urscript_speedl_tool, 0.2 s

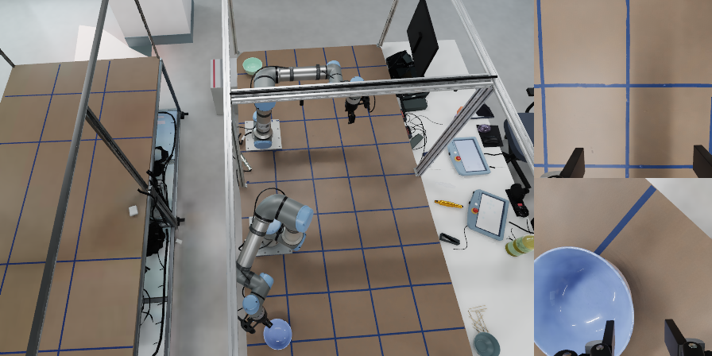R -30 1937 126, 19 96 -18, -73 26 64, 44. L 477 1703 1258, 5 100 2, 9 1 -100, 88. Camera 2051, -1 89 45, 100 1 0

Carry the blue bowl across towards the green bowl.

speedl(in_tool([0.001, 0.000, 0.088, 0.00, 0.00, 0.00]), a=5) # right
rq_move(127) # right
speedl(in_tool([0.000, 0.000, 0.000, 0.00, 0.00, 0.00]), a=5) # left
rq_move(0) # left
